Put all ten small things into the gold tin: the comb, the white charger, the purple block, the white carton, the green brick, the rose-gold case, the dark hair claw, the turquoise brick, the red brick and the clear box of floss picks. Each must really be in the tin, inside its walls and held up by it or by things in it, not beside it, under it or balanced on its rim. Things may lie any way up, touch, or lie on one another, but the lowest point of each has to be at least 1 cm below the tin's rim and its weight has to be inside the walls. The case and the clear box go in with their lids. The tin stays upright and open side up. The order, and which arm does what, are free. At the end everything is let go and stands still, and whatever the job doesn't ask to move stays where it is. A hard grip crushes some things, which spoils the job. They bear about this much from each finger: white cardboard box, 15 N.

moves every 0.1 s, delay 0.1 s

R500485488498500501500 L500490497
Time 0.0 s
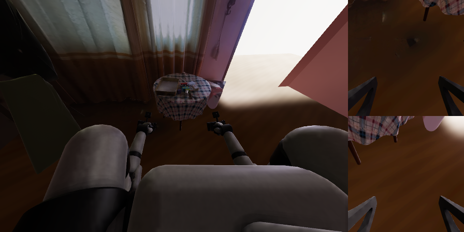C545 R585659379511568572598481504089e576603262 L446660378486569571597522497089e456603263

R500468477495501503500 L499481494
R503459471495501503500 L499474493
R505463469494502502500 L497478490
R502465468494501502500 L496481488
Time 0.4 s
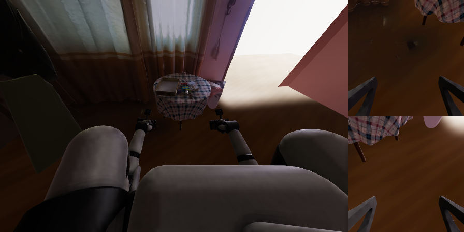C545 R585647371509572568599484503089e579604257 L447651377487568572598522497089e454603261

R500465469494501503500 L497479489
R502463470494501503500 L496478490e500503492
R501462471494501503500 L497478490e501503493
R500462471495501503500 L497479490
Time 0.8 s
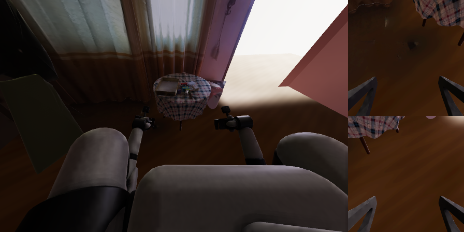C545 R586632358508578561599488502089e582604252 L446642374487568572598522497089e453604258

R499462471495500503500 L500478491
R499464471497499504500 L498477492
R503475480495500500500 L498487494
R504471480498499500500 L499486492
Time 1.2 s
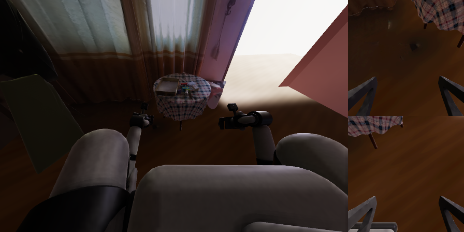C546 R589620351504582557600493503089e590603253 L449634373485568572597523499089e457604258

R498479487495501501500 L499487495
R501473480498499502500 L499482494
R499479487497500501500 L498487495
R500485492495502499500 L499492497
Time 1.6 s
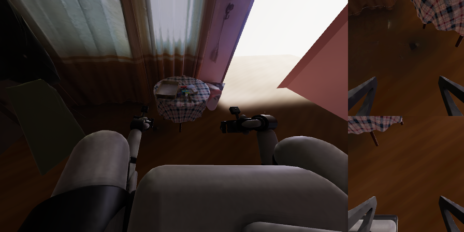C547 R587622341503583555600495502089e586603244 L447639371488568572598522496089e453605255

R498479487497500501500 L498486496
R499479487495501502500 L498487495
R501472481498499502500 L499480495
R498479487497500501500 L499485496
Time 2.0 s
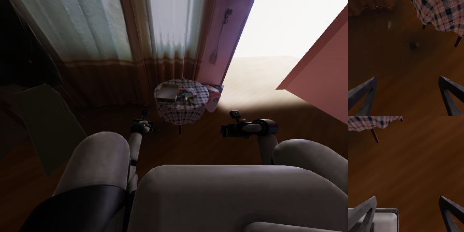C546 R586626339502585552600497502089e587604242 L445646370487569572598521498089e455606253

R500486492495502500500 L499491497
R498479486496500502500 L499487495e508472496
R500479487495501501500 L500487495e509472496
R500471481498499501500 L501480495
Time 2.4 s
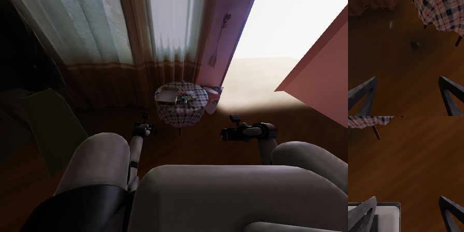C546 R583627335502587549600498499089e581600240 L442648372487569571597522496089e451602256

R497478487495501501500 L500485496
R501473481497499503500 L499481495
R498479486496500502500 L499487495
R501486492495502499500 L500491497
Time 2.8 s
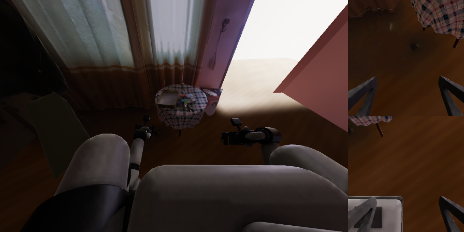C546 R589630325499589545600500501089e588601232 L448654365486568572598522498089e460604249

R496492499497501500500 L499496498
R500494500 L499495499
R501497500 L499496501
L499498501
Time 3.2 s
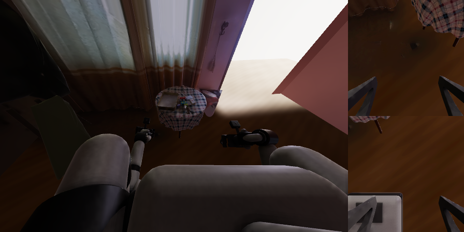C546 R582639327500590543600500500089e580607233 L442665368487569571598522497089e453610252

hold
B505502500
B509504500
B514506500
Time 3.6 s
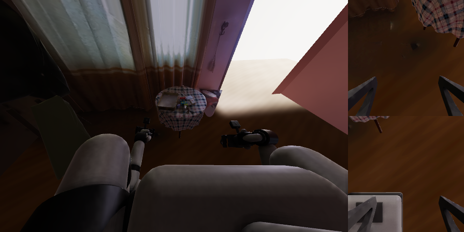C546 R582640327500590543600500500089e580607234 L441665368487569571597522497089e453610253

B517508500
B518508500
B518508500
B518508500
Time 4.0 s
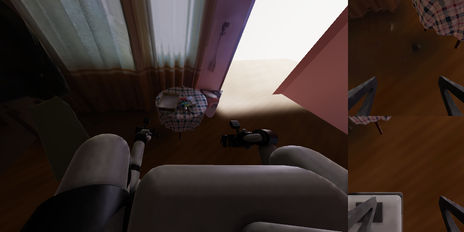C546 R584638327500590543600500500089e583605234 L443663368486569571597522497089e456608252

B518508500
B518508500
B518508500
B518508500
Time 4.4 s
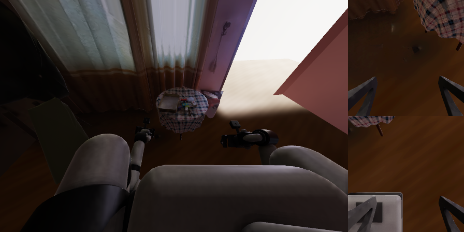C546 R586639327500590543600500500089e584607233 L445664367486569571597522497089e457610252

B518508500
B517508500
B517509500
B517509500
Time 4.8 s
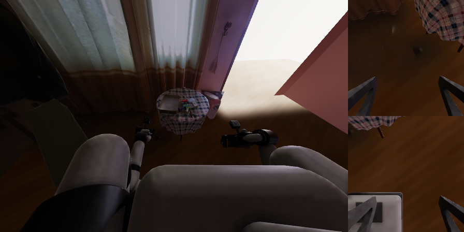C546 R583636325500590543600500500089e582603232 L441661365486569571597522498089e455606250

B518509500
B518508500
B518508500
B518508500
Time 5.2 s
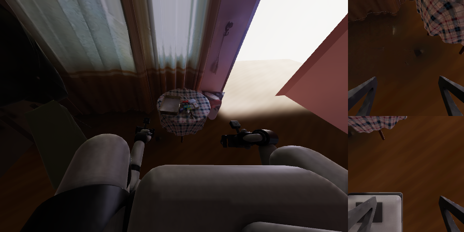C546 R586637327500590543600500500089e585604234 L445662368486569571597522497089e458607253

B518508500
B518508500
B518508500
B518508500
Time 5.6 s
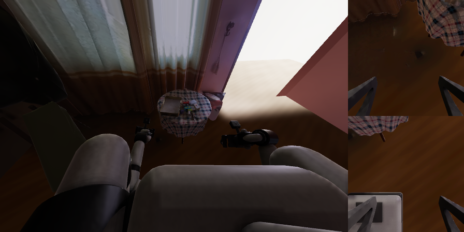C546 R586636328500590543600500500089e584603234 L445661369487569571597522497089e457606253

B518508500
B518508500
B518508500
B518508500
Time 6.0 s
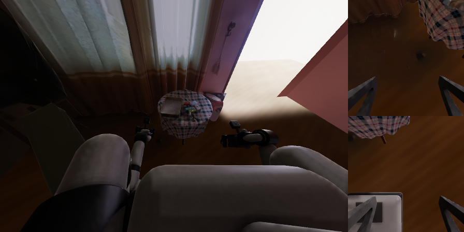C546 R586639328500590543600500500089e585606235 L445664368486569571597522497089e458609253

B518509500
B518509500
B518509500
B518508500
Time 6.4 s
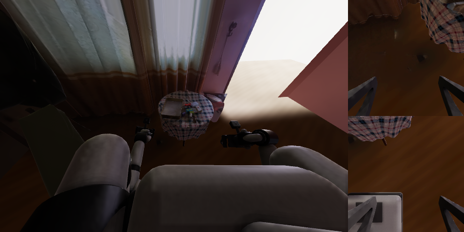C546 R586637329500590543600500500089e585605235 L445663369486569571597522498089e458608253

B518508500
B518508500
B518508500
B518508500
